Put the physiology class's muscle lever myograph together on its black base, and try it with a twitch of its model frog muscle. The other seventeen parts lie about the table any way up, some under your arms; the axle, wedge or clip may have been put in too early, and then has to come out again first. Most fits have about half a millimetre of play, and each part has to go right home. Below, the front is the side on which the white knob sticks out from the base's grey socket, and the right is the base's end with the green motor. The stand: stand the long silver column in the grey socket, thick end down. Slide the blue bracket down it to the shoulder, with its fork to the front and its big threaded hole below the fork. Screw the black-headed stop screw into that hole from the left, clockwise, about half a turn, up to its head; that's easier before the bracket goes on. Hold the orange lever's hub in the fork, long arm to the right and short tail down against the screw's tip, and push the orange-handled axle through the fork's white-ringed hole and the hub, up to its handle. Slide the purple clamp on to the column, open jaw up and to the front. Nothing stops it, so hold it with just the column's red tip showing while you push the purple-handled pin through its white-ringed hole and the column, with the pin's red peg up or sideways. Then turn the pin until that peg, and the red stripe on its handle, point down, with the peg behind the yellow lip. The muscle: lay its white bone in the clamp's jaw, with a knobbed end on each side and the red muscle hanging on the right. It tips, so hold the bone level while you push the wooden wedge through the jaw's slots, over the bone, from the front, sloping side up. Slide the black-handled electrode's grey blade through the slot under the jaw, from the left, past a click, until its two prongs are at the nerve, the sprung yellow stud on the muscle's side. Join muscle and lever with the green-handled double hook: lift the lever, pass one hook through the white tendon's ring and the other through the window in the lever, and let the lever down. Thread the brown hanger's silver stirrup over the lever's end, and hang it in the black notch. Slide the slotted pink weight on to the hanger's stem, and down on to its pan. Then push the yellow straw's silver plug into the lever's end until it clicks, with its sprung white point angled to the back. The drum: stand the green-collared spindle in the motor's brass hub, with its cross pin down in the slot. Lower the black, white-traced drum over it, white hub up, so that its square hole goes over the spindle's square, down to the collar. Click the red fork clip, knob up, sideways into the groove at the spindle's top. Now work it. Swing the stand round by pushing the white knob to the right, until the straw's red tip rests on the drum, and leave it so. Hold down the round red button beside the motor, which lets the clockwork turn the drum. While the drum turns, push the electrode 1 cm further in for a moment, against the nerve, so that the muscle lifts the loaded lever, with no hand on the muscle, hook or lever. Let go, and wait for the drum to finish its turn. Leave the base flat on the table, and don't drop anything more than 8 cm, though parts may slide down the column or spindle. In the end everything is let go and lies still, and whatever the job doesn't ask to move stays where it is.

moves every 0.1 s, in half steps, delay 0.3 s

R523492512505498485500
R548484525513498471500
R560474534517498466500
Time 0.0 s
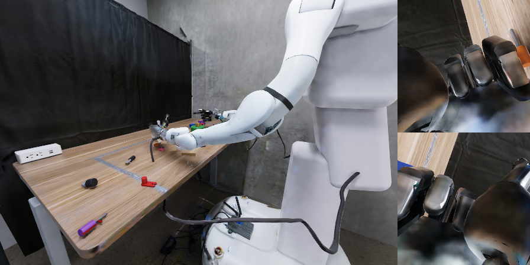C515 R494537548409490460540462417095e639510502 L444538455507479597417552518095e544512349

R558476523517496466500
R558482523517496466460
R559484528517496466460
R559486528516496465464
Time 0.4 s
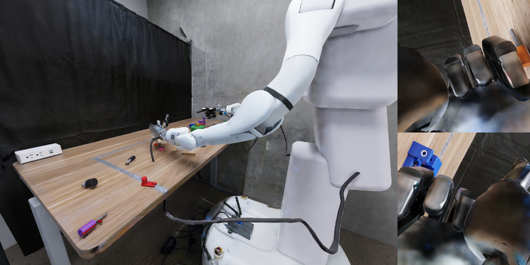C515 R506535554411518459532462413083e652500512 L444538455507479597417552518095e544512349

R560488529516496465483
R557492529516496465493
R559496528516496465500
R558498526514496466500
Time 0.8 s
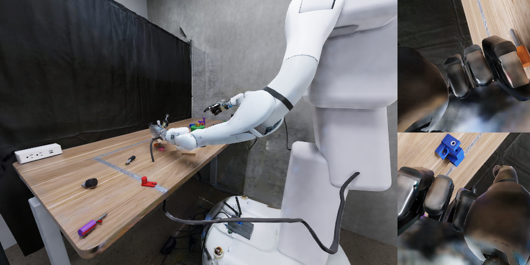C515 R516533559418541460526464410033e660487519 L444538455507479597417552518095e544512349

R559502528515496467500
R557506529517496466500e504462511
R559510528516496465500e499472510
R557508529516498465500
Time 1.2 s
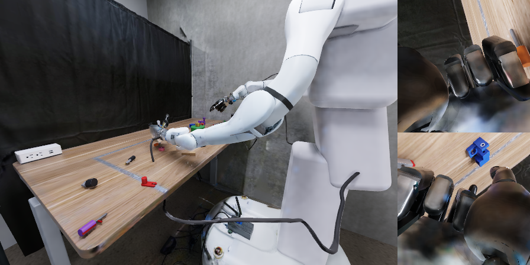C515 R528533565432564464520469407033e663474525 L444538455507479597417552518095e544512349

R556506532516498465500
R555512530516496465500e488476512
R559520528516496465500e486490508
R557524524514498466500
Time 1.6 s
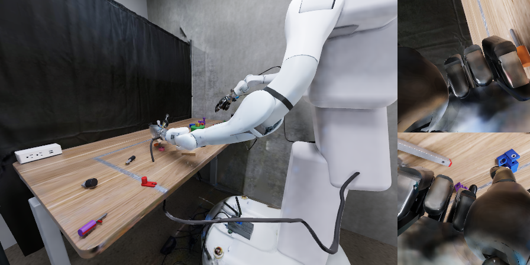C515 R540536571452583471515475404033e663467527 L444538455507479597417552518095e544512349

R556524527516496465500
R557528529516496465500
R559534528516496465500e481510507
R559538525514496466500e480520505
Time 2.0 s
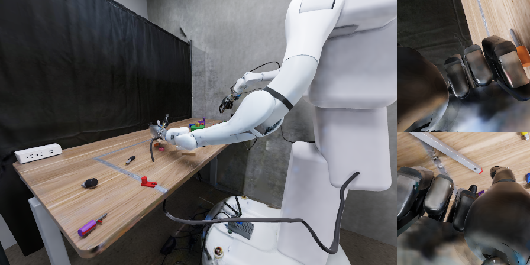C515 R552540577475595481512483402033e660463529 L444538455507479597417552518095e544512349

R556540523514498466500
R534526514508500479500
R531526512507498480500
R537526520510498478500
